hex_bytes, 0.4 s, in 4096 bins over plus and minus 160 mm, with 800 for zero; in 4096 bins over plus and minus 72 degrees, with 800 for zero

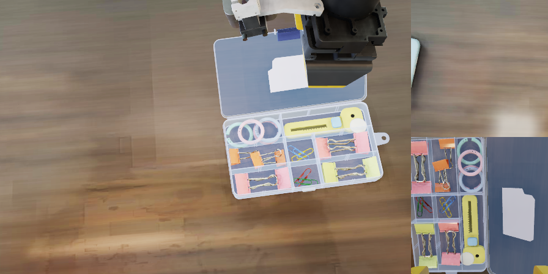R 77 539 304, -22 97 -5, -10 3 99, 50. L -355 386 233, -3 88 48, 100 -1 7, 94. Camera 707, -4 93 37, 100 4 0

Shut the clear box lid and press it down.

7ED7E98D581C7D67F078D800800800800800800000
